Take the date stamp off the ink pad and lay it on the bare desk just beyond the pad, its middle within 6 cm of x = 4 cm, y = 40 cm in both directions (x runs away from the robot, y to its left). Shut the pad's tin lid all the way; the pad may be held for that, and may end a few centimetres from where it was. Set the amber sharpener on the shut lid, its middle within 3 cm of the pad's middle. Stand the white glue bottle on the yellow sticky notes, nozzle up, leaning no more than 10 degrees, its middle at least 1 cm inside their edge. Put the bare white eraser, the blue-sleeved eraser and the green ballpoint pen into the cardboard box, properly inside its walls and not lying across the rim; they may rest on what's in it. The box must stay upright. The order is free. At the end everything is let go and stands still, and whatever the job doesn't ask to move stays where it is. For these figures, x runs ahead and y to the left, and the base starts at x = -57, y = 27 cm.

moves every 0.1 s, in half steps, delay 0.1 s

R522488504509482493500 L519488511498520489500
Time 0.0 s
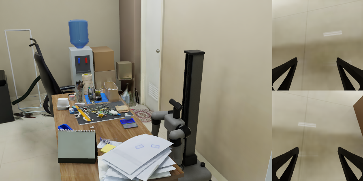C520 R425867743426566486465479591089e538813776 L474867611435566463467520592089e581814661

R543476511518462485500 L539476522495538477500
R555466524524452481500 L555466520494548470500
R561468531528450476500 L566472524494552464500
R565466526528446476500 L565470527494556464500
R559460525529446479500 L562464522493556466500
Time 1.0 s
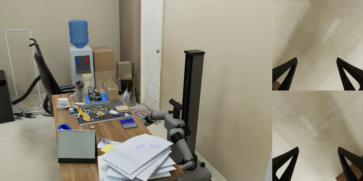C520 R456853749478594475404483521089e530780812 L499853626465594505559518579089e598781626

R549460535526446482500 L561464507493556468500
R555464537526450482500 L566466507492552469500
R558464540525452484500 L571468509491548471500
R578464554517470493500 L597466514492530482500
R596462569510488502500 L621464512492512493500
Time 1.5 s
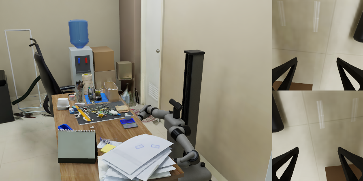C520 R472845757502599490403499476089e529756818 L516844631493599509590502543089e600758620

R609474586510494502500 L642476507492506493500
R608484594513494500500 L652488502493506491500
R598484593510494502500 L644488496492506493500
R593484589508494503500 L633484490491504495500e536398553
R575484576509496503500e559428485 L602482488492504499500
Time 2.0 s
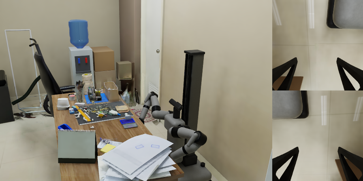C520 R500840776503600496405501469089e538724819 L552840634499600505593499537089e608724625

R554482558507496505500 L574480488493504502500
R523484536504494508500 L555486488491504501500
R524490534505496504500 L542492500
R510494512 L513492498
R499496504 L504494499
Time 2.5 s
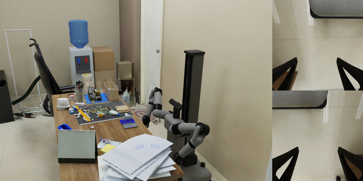C520 R514838788502600500405502467089e548713816 L568838633500600500594500534089e613713633

R494496500
R496498499
R494498498
R494498500
hold
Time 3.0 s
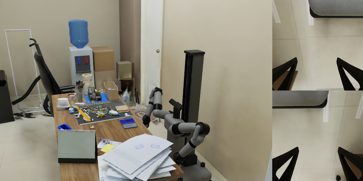C520 R513838788501600500406501467089e548712816 L568838633500600500594500534089e614712634

R498484499e500486500 L500486500e500486500
R498470499e500472500 L500472500e500472500
R499464502e494462500 L499464496e495462496
R504460501e489456500 L501458498e492456493
R502460501e485454501 L501458498e490454488
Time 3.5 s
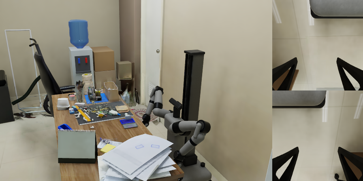C520 R512832788500600500406500467089e550707816 L568832633499600500594501534089e615707635

R502458501e482452502 L502458501e486452485
R504458499e487452502 L502458501e490452488
R506458502e493452502 L504458501e494456492
R502460501e489454502 L502460501e491456490
R502458501e487452502 L502458501e490454488
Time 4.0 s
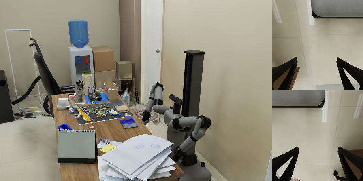C520 R512824788500600500406500466089e550699816 L568824633499600500594501534089e615699635

R504456499e491452501 L502458501e493454491
R502458501e487454502 L501460498e490456488
R502458501e484452503 L500458500e488452487
R504458499e489454502 L503458503e493454491
R506458500e495454502 L504458501e496454494
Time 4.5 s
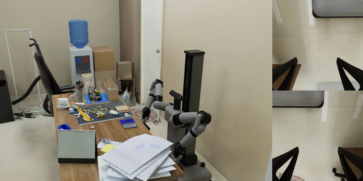C520 R512816788500600500406500466089e549690816 L568816633499600500594501533089e614690635

R502460501e491456501 L501458498e494456494
R503458499e489454502 L500456500e493454491
R504456501e493454502 L503458503e496454494
R502458501e489454502 L500460500e491456490
R502458501e485454501 L499458497e490452488
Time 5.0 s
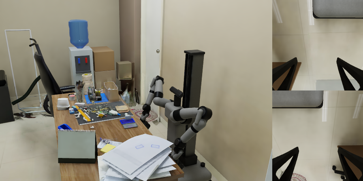C520 R512807788500600500406500466089e550682816 L568807633499600500594501534089e615682635

R506458500e490454503 L504458501e493454491
R504458501e496456501 L504458501e497456497
R502460501e491458501 L502460501e494456494
R503460499e489454502 L502458501e493454491
R506458500e495454502 L504458501e496454494
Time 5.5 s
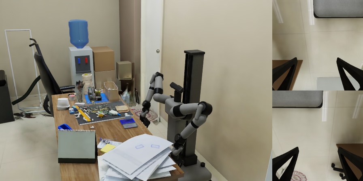C520 R512798788500600500406500466089e549673816 L568798633499600500594501533089e614673635

R502460501e491456501 L500460500e493456491
R502458501e487452502 L501456498e491454490
R504458501e493454502 L504458501e494454494
R502458501e489454502 L502460501e491456490
R503458499e487452502 L500458500e490454488
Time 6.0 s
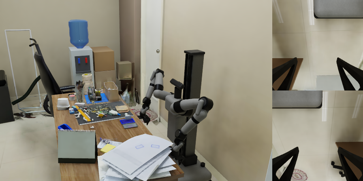C520 R512789788500600500406500466089e550664816 L568789633499600500594501534089e615664635

R504458499e490454503 L504458501e493454491
R504458501e496454501 L502458501e498456495
R502460501e493456502 L502460501e494456494
R503458499e490454503 L502458501e493454491
R504456499e496454501 L504458501e496454494
